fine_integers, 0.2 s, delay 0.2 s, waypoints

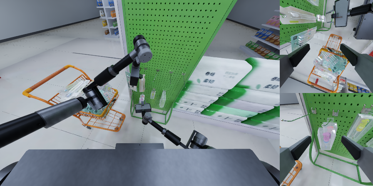R 646 -27 606, 93 6 -37, 7 -100 2, 61. L 574 47 971, 27 16 -95, -96 6 -26, 64. Base. Camera 145 0 1358, 64 0 -77, 0 -100 0
64611,-2703,60632,-25813,-1165,-17493,6100,57424,4681,97142,-19606,20393,-1031,6358,0,0,0

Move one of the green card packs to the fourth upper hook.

64010,-2902,60632,-25913,-1117,-17346,3616,57438,4656,97162,-19569,20400,-996,6368,-2,-4,1
